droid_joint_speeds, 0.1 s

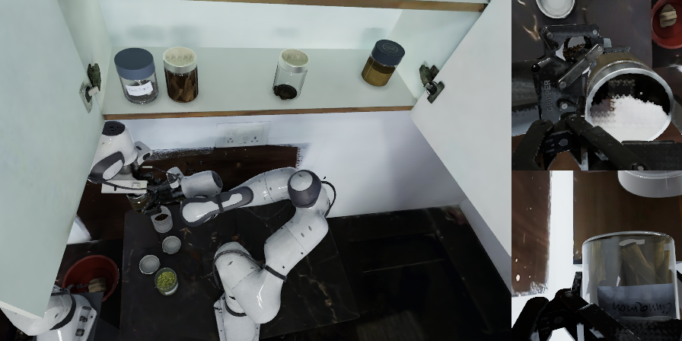R joints 122 -65 -107 -153 -35 183 -59, 369 78 175, 1 88 -47, -100 1 0, 80. L joints -43 -19 10 -141 4 124 -37, 368 72 258, 0 0 -100, 0 100 0, 77. Camera -251 -199 1277, 57 -15 -81, -8 -99 12

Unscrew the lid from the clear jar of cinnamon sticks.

[-0.01, 0.00, 0.00, 0.00, 0.00, 0.00, 0.00, 0.32, 0.01, -0.09, -0.01, 0.11, 0.00, -0.20, 0.00, 0.32]
